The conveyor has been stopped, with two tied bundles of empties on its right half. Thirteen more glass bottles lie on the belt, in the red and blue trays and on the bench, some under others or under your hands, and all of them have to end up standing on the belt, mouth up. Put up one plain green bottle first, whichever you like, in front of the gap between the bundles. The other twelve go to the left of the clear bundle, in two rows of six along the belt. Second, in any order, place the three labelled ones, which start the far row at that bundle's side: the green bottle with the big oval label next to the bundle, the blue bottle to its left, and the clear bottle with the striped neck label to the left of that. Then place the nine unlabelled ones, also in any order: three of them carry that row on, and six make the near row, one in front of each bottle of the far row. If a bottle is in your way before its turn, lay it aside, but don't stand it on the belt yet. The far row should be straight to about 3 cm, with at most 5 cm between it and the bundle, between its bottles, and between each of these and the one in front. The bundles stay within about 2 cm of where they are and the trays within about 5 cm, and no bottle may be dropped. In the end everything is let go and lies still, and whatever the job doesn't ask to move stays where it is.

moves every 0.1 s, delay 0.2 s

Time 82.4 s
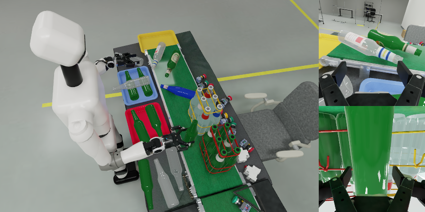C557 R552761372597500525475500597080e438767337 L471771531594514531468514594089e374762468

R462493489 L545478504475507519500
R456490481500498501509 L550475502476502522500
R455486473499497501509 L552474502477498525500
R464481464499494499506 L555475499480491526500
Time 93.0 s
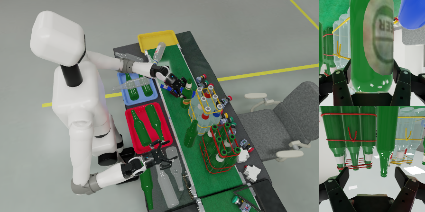C557 R525747347591500540460500591088e414758307 L553756435577534446442501418067e448741485

L499503500
L499503501
L499503501
L499503501
L499502500
L500502501
L500502501
L500502501
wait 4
L500501500500501501515
L500501500500501501515
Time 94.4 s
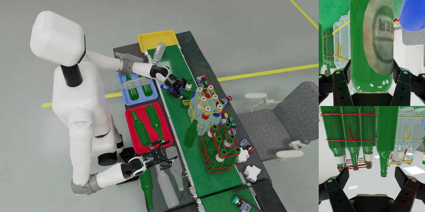C557 R525747347591500540460500591088e414758307 L553757435577534446442501418067e448742485

L500501501500500500513
L500498499
hold
hold
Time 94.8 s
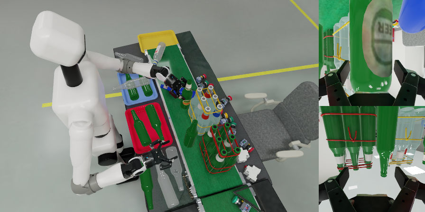C557 R525747347591500540460500591088e414758307 L553757435576535446442500419080e448742485

hold
L495499503
L491498506
L481497515
L473494521
L471494529503499505509
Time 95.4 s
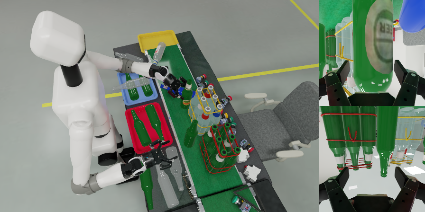C557 R525747347591500540460500591088e414758307 L550756436576534445441500419080e446742487

L473494532505498509509
L485493535509495515506
L494497536513494521500e511481510
L505496530514493522500e526476501
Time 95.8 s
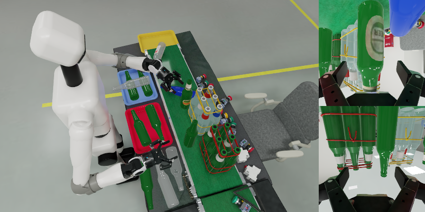C557 R525747347591500540460500591088e414758307 L539755447573545449443498418088e439741496

L511500525514491522500
L514509513512491519500
L517514506509491516500
L514520498506493512500e526481485
